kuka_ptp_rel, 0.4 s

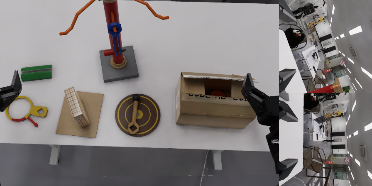R joints 19 -5 -8 -131 -9 24 11, 472 -249 273, 98 15 -10, 14 -99 -4, 90. L joints 21 5 29 -125 -2 2 -23, 428 405 311, 100 1 5, 3 -94 -35, 107. Camera 137 33 861, 40 4 -91, 9 -100 0

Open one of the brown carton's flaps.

R: PTP_REL {A1 -0.79, A2 -0.85, A3 2.93, A4 -5.59, A5 -6.35, A6 13.88, A7 -13.46}
R: GRIP(55.9)
L: PTP_REL {A1 6.98, A2 10.31, A3 6.34, A4 -12.78, A5 9.88, A6 26.02, A7 -3.67}
